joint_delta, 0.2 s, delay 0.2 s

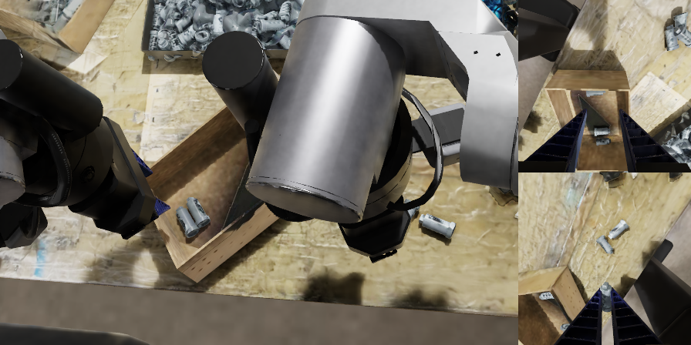R joints -113 -71 82 -124 -113 79 52, 271 -122 96, 0 -1 -100, -90 -44 0, 13. L joints 43 155 70 -122 122 63 -105, 292 103 96, 0 1 -100, 84 55 1, 44. Camera 157 -195 714, 24 27 -93, 7 -96 -26

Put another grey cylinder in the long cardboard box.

R511702455683515566029487 L552367479543473564779499
